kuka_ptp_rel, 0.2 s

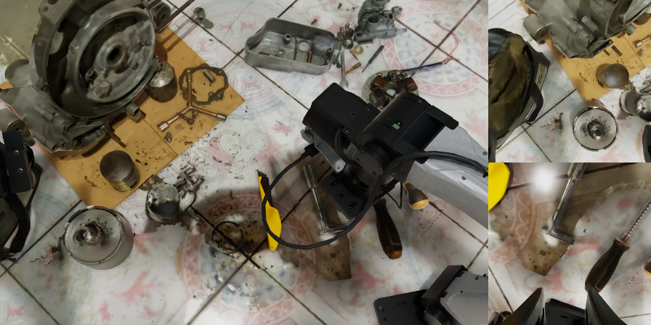R joints 35 81 71 -80 0 8, 187 -148 161, -1 -1 -100, 46 -89 0, 29. L joints 13 76 97 -84 6 12, 273 323 314, 47 0 -88, -1 -100 0, 98. Camera 26 49 862, 33 -6 -94, -18 -98 0

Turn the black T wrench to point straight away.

END
